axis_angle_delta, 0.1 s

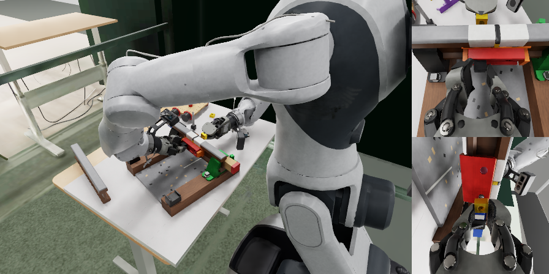R 341 -30 92, 25 97 -2, -8 4 100, 21. L 375 83 93, -23 -83 -51, -96 26 0, 20. Camera -114 660 698, 44 -67 -60, -83 -55 0

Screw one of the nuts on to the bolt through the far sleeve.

right position: 0.4 0.0 0.1; rotation: -0.49 -0.36 -0.79 0.5; gripper: 0.0
left position: 0.0 0.0 0.0; rotation: 0.47 0.77 0.42 0.1; gripper: 0.0
